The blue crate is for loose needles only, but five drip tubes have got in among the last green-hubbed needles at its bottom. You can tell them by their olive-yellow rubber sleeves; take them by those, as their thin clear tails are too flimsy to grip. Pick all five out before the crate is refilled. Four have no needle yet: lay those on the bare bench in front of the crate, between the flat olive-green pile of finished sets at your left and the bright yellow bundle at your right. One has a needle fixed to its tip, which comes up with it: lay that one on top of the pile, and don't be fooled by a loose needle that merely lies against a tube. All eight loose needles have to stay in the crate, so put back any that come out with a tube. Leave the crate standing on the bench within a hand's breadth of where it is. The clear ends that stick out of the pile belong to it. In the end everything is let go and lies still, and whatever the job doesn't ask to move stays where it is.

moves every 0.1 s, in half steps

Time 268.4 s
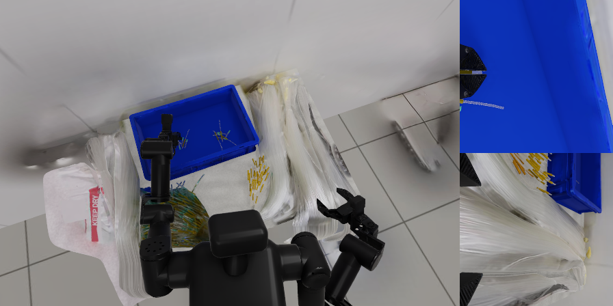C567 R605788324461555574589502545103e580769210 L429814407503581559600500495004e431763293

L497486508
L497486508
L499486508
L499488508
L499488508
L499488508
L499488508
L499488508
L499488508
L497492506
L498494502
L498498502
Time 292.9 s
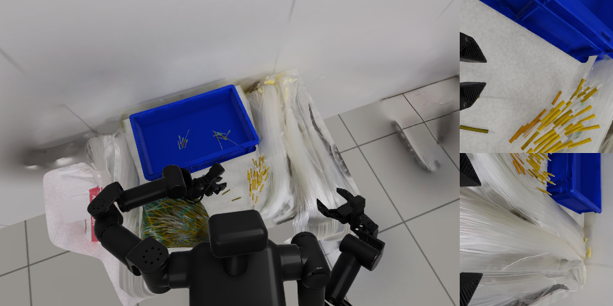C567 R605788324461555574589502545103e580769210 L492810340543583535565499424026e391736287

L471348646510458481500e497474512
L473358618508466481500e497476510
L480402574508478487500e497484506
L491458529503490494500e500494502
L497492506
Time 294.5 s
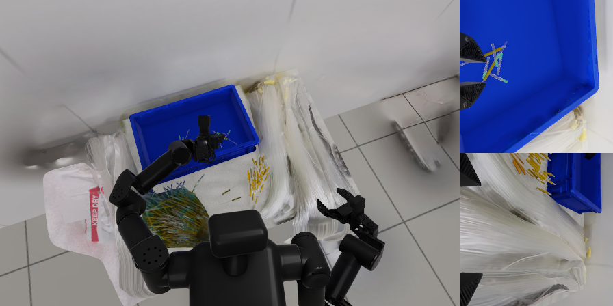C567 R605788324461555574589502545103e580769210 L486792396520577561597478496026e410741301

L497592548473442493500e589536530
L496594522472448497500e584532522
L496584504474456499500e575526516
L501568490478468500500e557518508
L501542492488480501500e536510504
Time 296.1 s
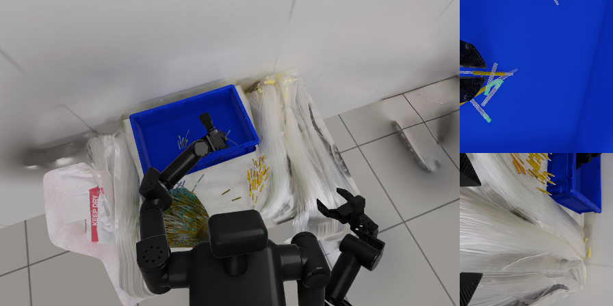C567 R605788324461555574589502545103e580769210 L483815404498589546589481541011e431747307

L499504512
L499502510
L497500508
L500504504
L502506502e499490506
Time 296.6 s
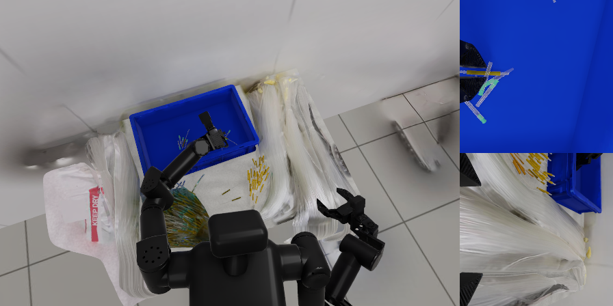C567 R605788324461555574589502545103e580769210 L483816405499589546589480541011e433746308

L504508500e501490506
L498506504
L496506504
L500508502
L502508502
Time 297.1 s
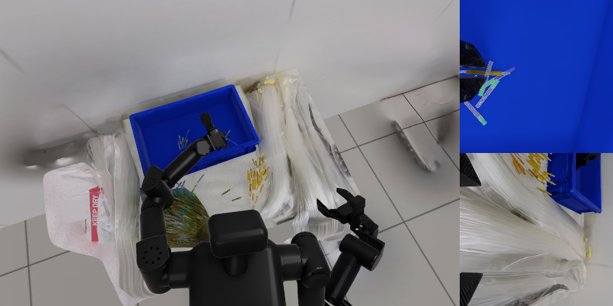C567 R605788324461555574589502545103e580769210 L483818405498589546589481541011e433745308

L502510502
L502510500
L500508498
L498508496
L498508496
L498508496
L498508496
L498508496
L498508496
L498508496
L498508496
L498508496
L498508496
L498508496
L498508496
L498508496
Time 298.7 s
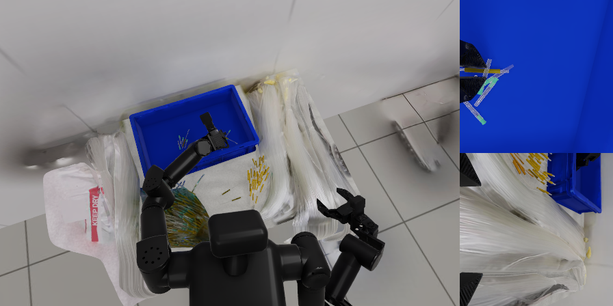C567 R605788324461555574589502545103e580769210 L483818406498588547589480541011e434745309

L498508496498500500489
L498508496498500500489
L500508496498500500494
L500506496
L500506496
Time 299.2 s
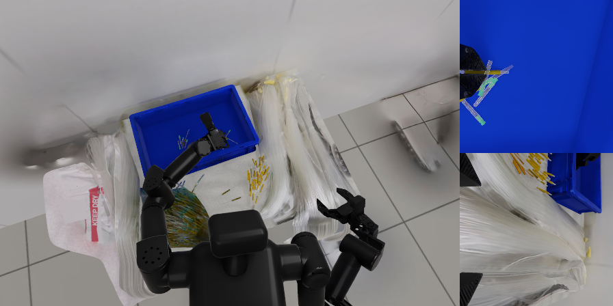C567 R605788324461555574589502545103e580769210 L483818406498589546589480541004e434745309

L500506496
L500494496
L500482496
L500472498
L500462504
L500462504
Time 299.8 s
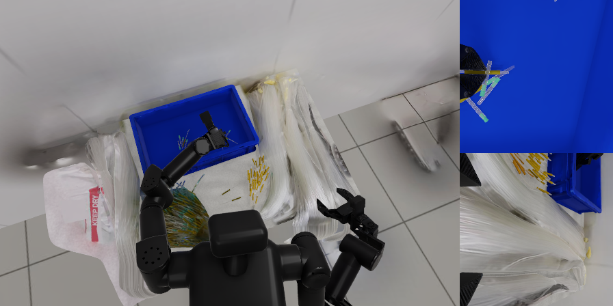C567 R605788324461555574589502545103e580769210 L483815405498589545589481541004e433744309

L502462504
L502462504
L502462504
L500476504
L500488504
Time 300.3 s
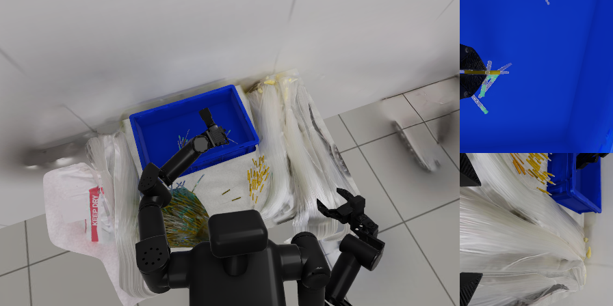C567 R605788324461555574589502545103e580769210 L483809405498589545589481541004e431743309

L500494504
L500494504
L500494504
L502494502
L502494502
L502494502
L502494502
L502494502
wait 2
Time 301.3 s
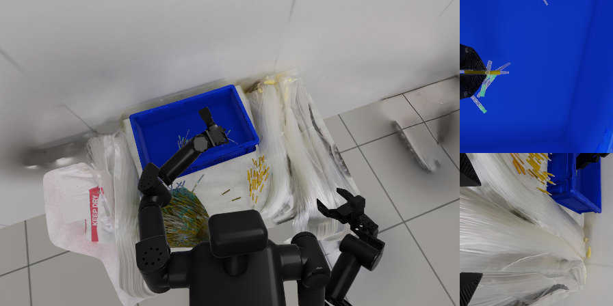C567 R605788324461555574589502545103e580769210 L483808406498589546589481541004e431743309

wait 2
L504506498501500494497e496504498
L516518500498498478497e491514491
L524532501495492457497e484528482
L522540504493484441497e479538471
L511536513496476431497e472544465
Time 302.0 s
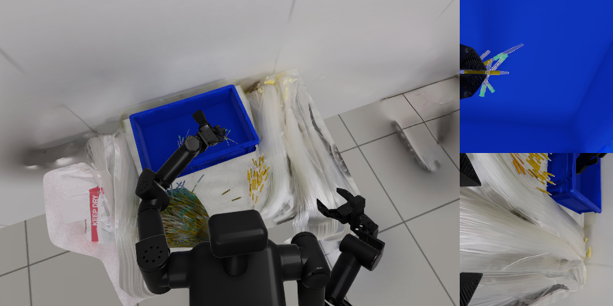C567 R605788324461555574589502545103e580769210 L491811407528585546574451546004e428747306

L489524523500470428497e468546458
L464514530504466432497e469546456
L444510532504464444497e472540459
L441510526505470458497e480530466
L456510515503480474497e486518478
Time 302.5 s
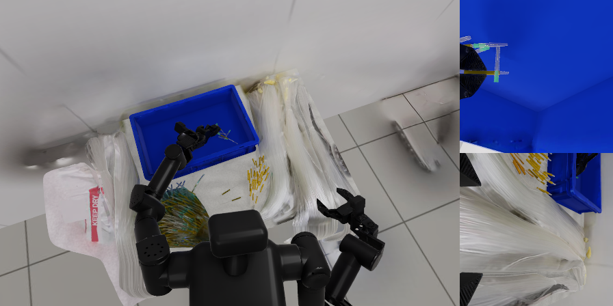C567 R605788324461555574589502545103e580769210 L484810415553560560527421555004e422756297

L475512503499492490497e493508489
L490508499
L496504500
L498504500
L498504500
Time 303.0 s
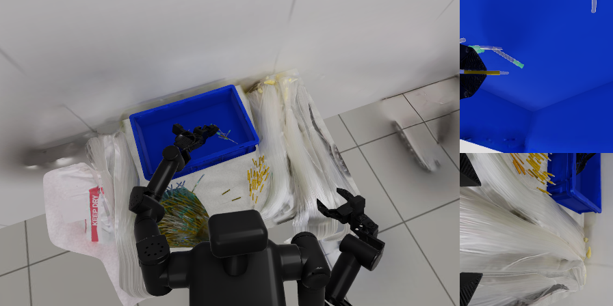C567 R605788324461555574589502545103e580769210 L482811416553559561524421556004e422757296

L496506500
L496504500
L496504500
L498504500
L498504500
L498504500
L496504500
L496504500
L496502500
L508486501506504505497e496498500
L536442500521522512497e487486507
L576390488540544521497e476468515
L605354464557564531497e465450522
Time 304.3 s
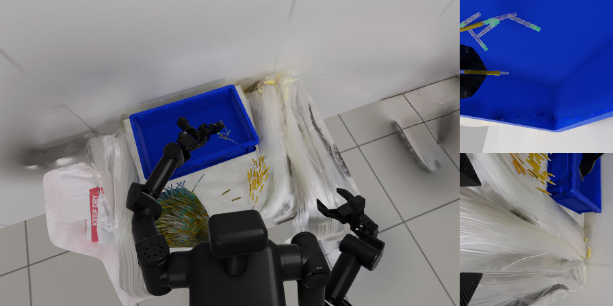C567 R605788324461555574589502545103e580769210 L493797413560553559543415532004e419752298

L618358421562578541497e457438523
L608390379561586549497e453428521
L579432352556588555497e452424517
L536480343548584558497e452424511
L496512355538574557497e457430505
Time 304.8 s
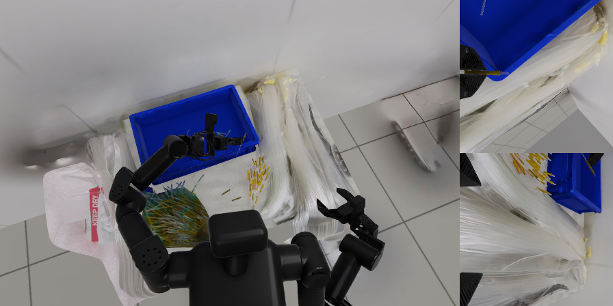C567 R605788324461555574589502545103e580769210 L514780379572561533568447449004e408736302

L465530379528560552497e464438500
L455530414520542540497e470452497
L463520452511524525497e480470496
L482508482505508511497e492488499
L494502497
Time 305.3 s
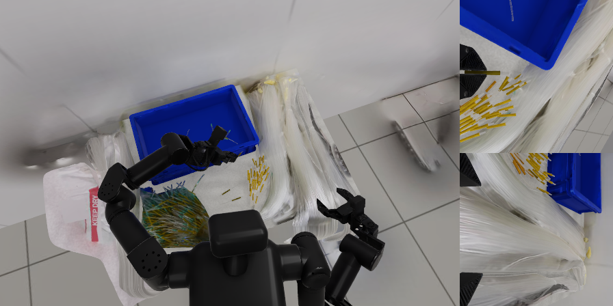C567 R605788324461555574589502545103e580769210 L507785363563574523562471427004e403728302

hold
hold
hold
L489582458494510517497e512516503
L462718377484530549497e532546506
L473682386484526538497e528542503
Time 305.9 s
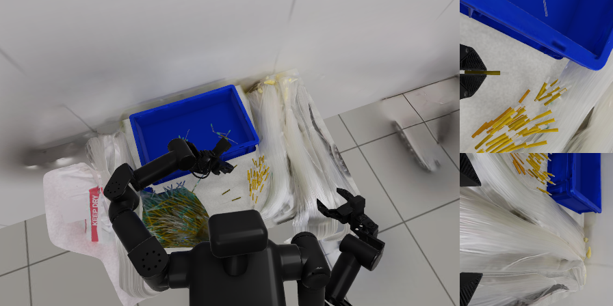C567 R605788324461555574589502545103e580769210 L502808351549586514558479422004e405731303

L478638393485522526497e522538500
L483564458496512516497e510516499
L492536463493506507497
hold
hold
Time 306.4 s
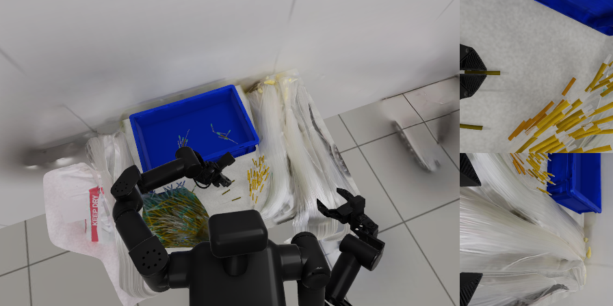C567 R605788324461555574589502545103e580769210 L500820342542591507554481418004e408735303

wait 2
L502494500500500500524
L502486500500500500524
L500488502500500500519
L500494504500500500507
hold
